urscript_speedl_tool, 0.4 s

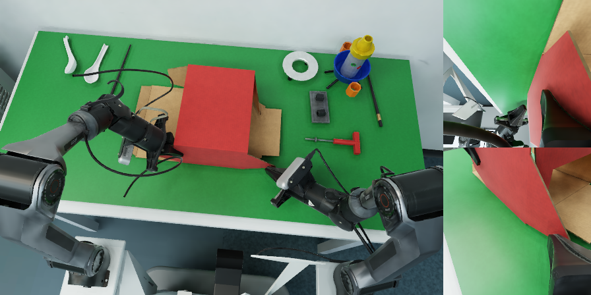R 133 820 266, -66 47 59, 66 0 75, 0. L -108 786 306, 59 80 -8, 11 1 99, 3. Camera 861, 0 93 38, 100 0 0

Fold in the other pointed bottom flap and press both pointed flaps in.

speedl(in_tool([0.047, 0.055, 0.086, 0.20, 0.00, -0.13]), a=5) # right
rq_move(255) # right
speedl(in_tool([0.000, 0.000, 0.000, 0.00, 0.00, 0.00]), a=5) # left
rq_move(255) # left
